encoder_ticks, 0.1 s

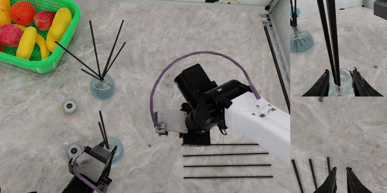R joints 30 85 51 -50 -2 -60, 227 -178 55, 8 7 -99, 100 -4 8, 13. L joints -80 102 11 72 -48 -14, 180 24 74, 85 -48 -21, -50 -87 -1, 28. Camera 4 -5 708, 45 -9 -89, -3 -100 9
2390,3017,2633,1477,2029,1367,13,1135,3203,2177,2863,1501,1891,28

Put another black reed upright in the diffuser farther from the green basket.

2392,3035,2606,1485,2046,1351,13,1135,3203,2177,2863,1501,1891,18
